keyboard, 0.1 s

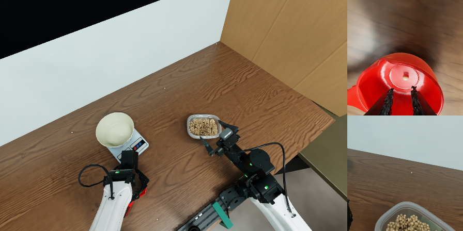R 149 574 223, -62 7 78, 76 -22 62, 92. L -141 729 32, 0 100 -3, 64 2 77, 12. Camera 771, 1 89 45, 100 -1 0

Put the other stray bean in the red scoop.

L> d1 r11 x1
